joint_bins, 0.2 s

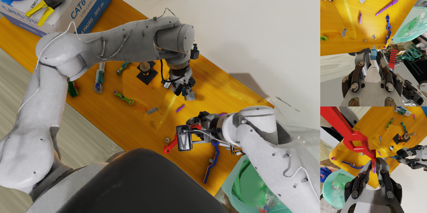R joints 41 -63 -34 -104 -36 -51 2, 335 10 336, -18 49 -85, 68 69 25, 12. L joints 7 -53 -15 -82 -22 54 -77, 438 111 267, -14 -38 -91, 27 -90 34, 16. Camera 182 20 1039, 19 16 -97, 63 -78 0

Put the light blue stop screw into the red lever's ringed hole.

146 121 122 116 118 134 131 0 126 128 132 138 99 130 129 1
